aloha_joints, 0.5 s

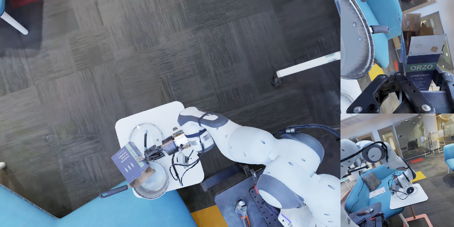R joints 9 58 17 -105 105 115 -57, 504 472 185, 4 99 -10, 34 8 94, 44. Camera 555 303 1391, 5 -3 -100, -49 -87 0
[0.153, 1.004, 0.304, -1.825, 1.830, 2.013, -1.001, 0.52]

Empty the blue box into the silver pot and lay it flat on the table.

[0.152, 0.996, 0.304, -1.836, 1.830, 2.012, -1.003, 0.50]
